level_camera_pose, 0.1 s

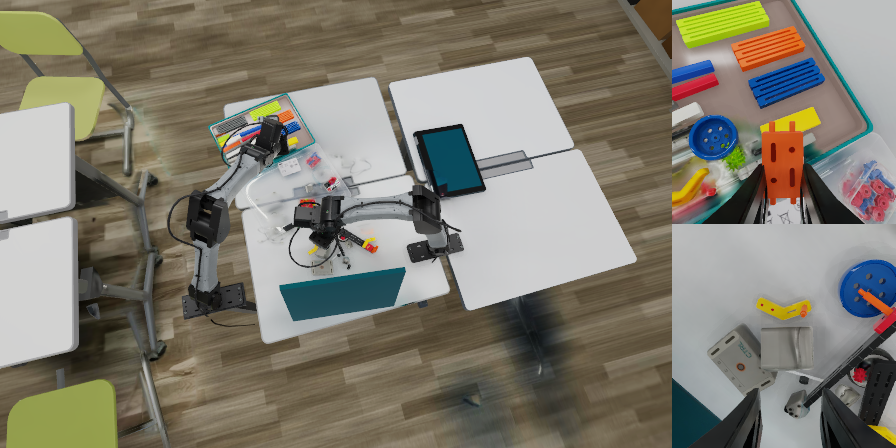R -22 1051 265, -10 99 -11, 53 15 84, 37. L -191 1041 634, 7 73 68, 99 -13 5, 23. Camera 1160, 2 96 29, 100 -2 0
R495763316490599489553515584037 L452760408507573568599487505023

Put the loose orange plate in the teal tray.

R495766315494599488551514585038 L454762421505571570597480513018
